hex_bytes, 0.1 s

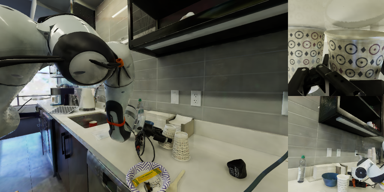R 146 292 644, 95 32 -1, 1 1 100, 75. Camera 346, 0 8 100, 100 0 0

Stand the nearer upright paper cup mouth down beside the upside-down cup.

800800800800800800181
